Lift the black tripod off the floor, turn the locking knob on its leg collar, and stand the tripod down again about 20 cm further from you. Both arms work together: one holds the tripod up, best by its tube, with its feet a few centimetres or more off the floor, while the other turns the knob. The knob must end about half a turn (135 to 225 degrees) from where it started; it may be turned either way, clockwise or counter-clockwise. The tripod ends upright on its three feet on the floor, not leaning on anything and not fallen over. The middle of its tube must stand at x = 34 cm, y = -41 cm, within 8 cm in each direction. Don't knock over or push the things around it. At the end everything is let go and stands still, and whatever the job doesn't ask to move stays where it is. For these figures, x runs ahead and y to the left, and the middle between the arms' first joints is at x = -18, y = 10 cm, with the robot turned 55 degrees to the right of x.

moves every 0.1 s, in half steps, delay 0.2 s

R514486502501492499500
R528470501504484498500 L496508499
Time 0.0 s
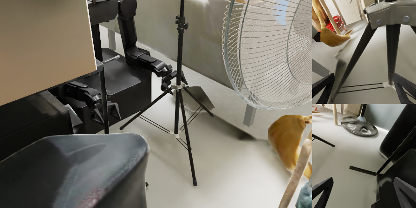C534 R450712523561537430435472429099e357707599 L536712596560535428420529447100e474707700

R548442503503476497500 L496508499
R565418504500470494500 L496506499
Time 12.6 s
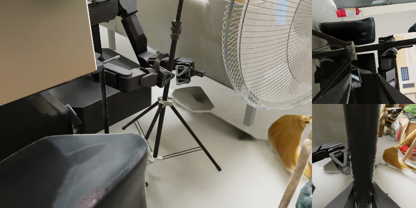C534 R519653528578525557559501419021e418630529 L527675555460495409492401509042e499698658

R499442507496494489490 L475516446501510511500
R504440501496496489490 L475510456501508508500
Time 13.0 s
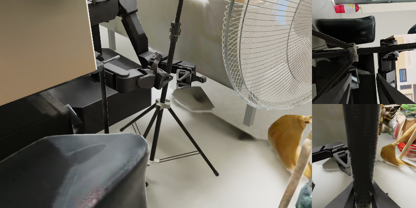C534 R517653525578527557559501419021e418628529 L527677547456493410498400509042e501695652

R509436508498496487490 L478508470500506506500e510488485
R508436515498494487490e503466500 L481514476504506501500
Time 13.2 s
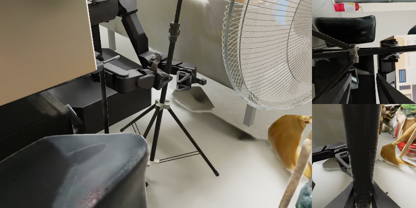C534 R517654524578528556558501419021e418628529 L527678545455492411500400509042e501694650

R509436511498496487490e501464499 L484510478501506501500
R506448511495494490490 L484506478500504503500
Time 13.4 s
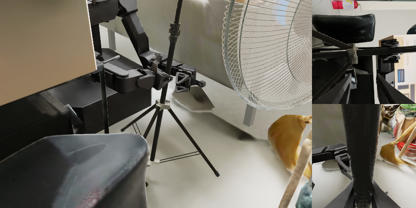C534 R517653525578527556558501419021e418627529 L525678543454491412502400509042e502693649

R502468507498496493490 L484506478502504504500
R501490501 L482506484500506503500
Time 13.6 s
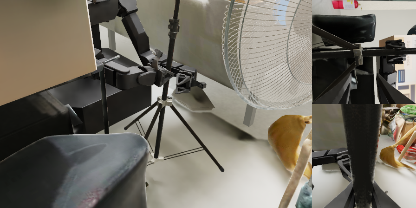C534 R518648525578526557559498419021e419625529 L526679542453492412502400509042e503692648

L478504486
R499502504 L479502487
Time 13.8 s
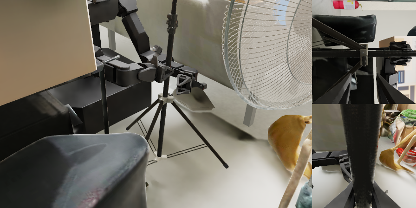C534 R518646526578525557560497420021e419623529 L527679541453492412503400508042e504691647

R499504501 L478502489e500498497
R500504500 L478500489
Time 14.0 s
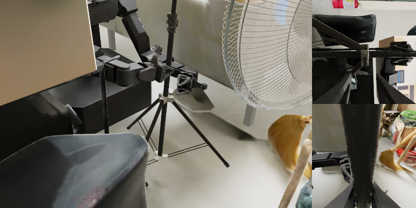C534 R519645526578524558560497420021e418623529 L527680541453491412503400508042e504691647

L481502491
L493500496
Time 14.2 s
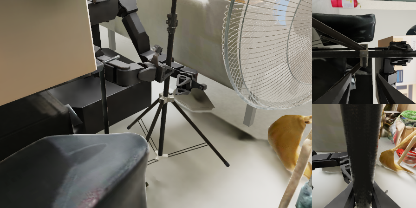C534 R519645526578524558560497420021e419623529 L525679540452490413504400509042e504691647

L493500496
L493500496
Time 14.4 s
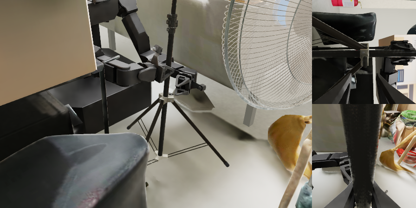C534 R519645526578524558560497420021e419623529 L525680540452491413504400509042e504691646

L494498498
L497498497
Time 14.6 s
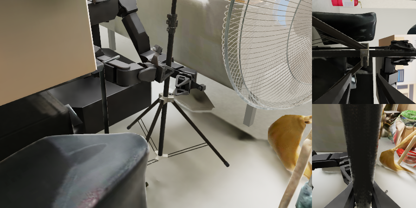C534 R519645526578524558560497420021e419623529 L525680540451491413504400509042e504691646

hold
hold
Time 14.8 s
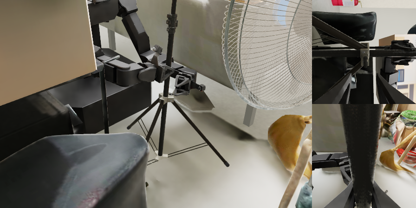C534 R519645526578524558560497420021e419623529 L524680539451491413504400508042e504691646

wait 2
L491498489499500501489
L483496477500500503489
L475496468499502504495
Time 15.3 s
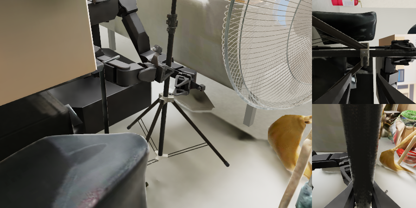C534 R519646526578524558560497420021e419623529 L524679539451491413504400509039e504691646

L478498467
L487506478
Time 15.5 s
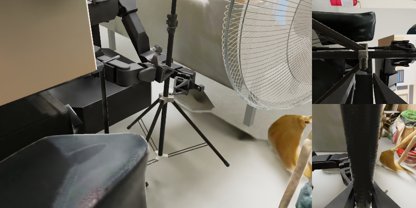C534 R519646526578524558560497420021e419623529 L522678536451489413505401510030e503690644

L490508484
L492508485501500501500
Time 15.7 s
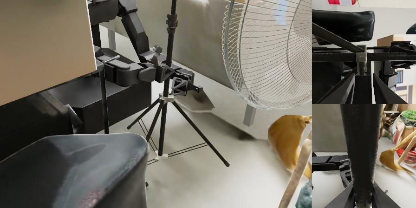C534 R519646526578524558560497420021e419623529 L520677533451488414506401511030e502690642

L492504485
L492504488e508492497
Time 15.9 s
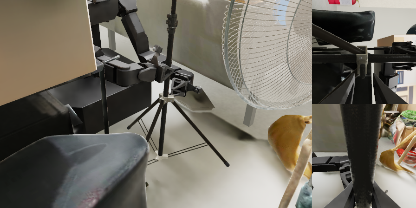C534 R519646526578524558560497420021e419623529 L519678532451488414506401510030e502689640

L494506489e511492499
L497508492
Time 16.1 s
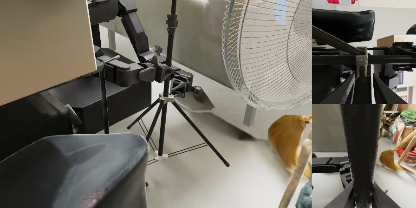C534 R519646526578524558560497420021e419623529 L518677530451487414507401511030e502689639

L504508496500500503500
L505504497
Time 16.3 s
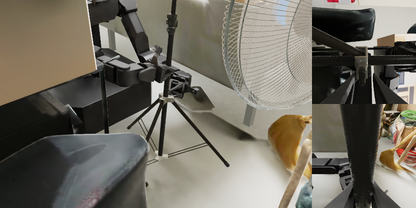C534 R519646526578524558560497420021e419623529 L516677528450488414506401511030e502688639

L505506497
L503504500501498501470
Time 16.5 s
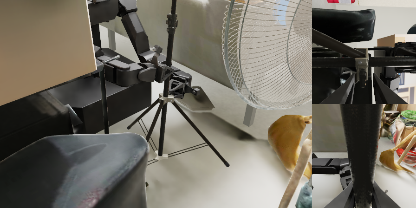C534 R519646526578524558560497420021e419623529 L516677528450488414506401511030e503688638

L501504501501500501470
L499504501501500501486e507498507
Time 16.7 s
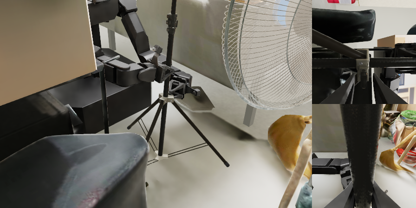C534 R519646526578524558560497420021e419623529 L517677528451488414506401511023e503687638

L501504501501500501492
L502504504501500499492
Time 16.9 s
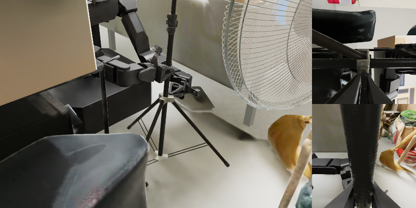C534 R518646526578524558560497420021e419623529 L517678527451488414507401510010e503687638

L504502504500500500492
L503502503
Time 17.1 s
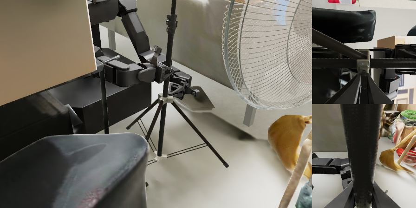C534 R518646526578524558560497420021e418623529 L516678527451488414508401510010e503687638

L501502501
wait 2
L501500501489498482492
L501500501478494462492
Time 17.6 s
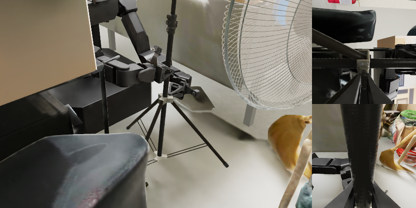C534 R518646526578524558560497420021e418623529 L516678527451488414508401510010e503687638

L501502501469492441492
L501504499462490429492
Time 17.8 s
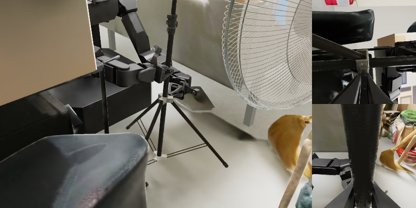C534 R518646526578524558560497420021e418623529 L516678527451486414498401517010e504687638

L503504497460490427492
L503504497462490429492
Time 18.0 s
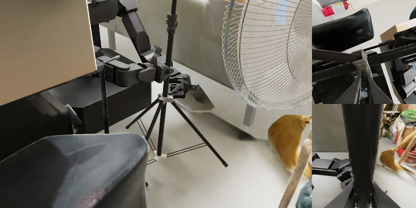C534 R518646526578524558560497420021e418623529 L516678528451487414473408530010e505686638

L503504497466492438492
L503504497470494447492
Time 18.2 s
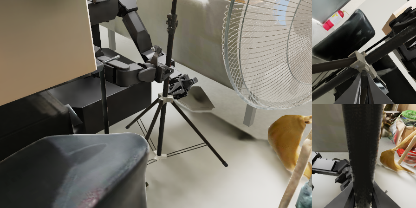C534 R518646526578524558560497420021e418623529 L516678528451487414447426541010e508683638

L503504497473494452492
L503502500476494455492
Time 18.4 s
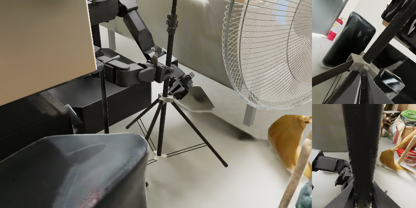C534 R518646526578524558560497420021e418623529 L516678527451487414430446548010e512679637

L500500500474494451492
L499498501470492447492
